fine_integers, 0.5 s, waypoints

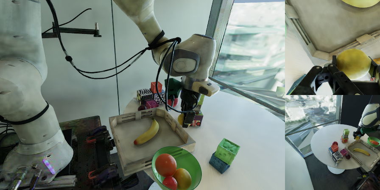R 537 -73 99, -1 2 -100, 45 89 1, 57. Camera 183 -449 488, 33 81 -48, 93 -36 3
53720,-7263,9933,-7312,-30408,-241,5716

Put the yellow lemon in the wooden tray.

48640,-3402,7524,-5874,-30894,30,1750
